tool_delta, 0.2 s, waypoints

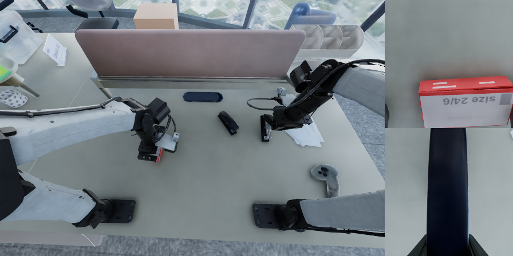R 322 446 228, 0 100 -2, 100 -1 -3, 28. L -160 530 172, -2 100 -8, -12 -8 -99, 98. Camera 554, -1 89 45, 100 1 0

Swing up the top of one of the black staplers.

R511499469500495500472 L502487489502500502500
